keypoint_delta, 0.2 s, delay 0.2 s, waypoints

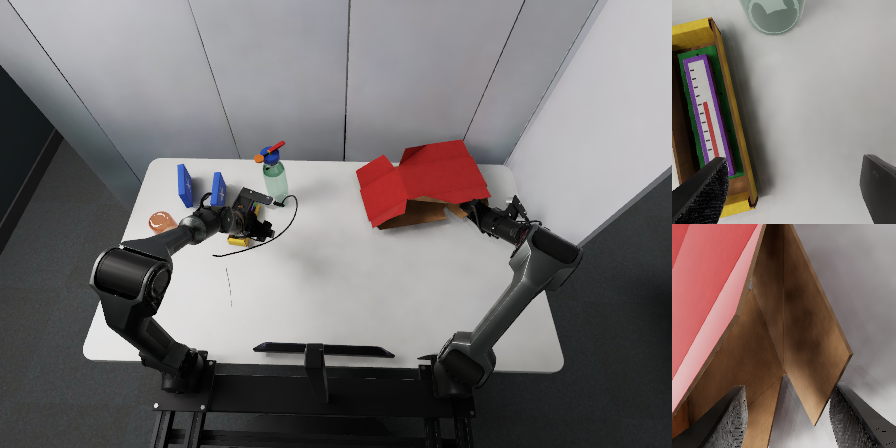R 393 923 600, -40 53 75, 62 76 -20, 45. L -221 885 523, 18 88 44, 94 -2 -34, 72. Camera 978, 0 86 51, 100 0 0

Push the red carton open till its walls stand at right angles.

R500499504505504500501496502 L523479496515497489514501508
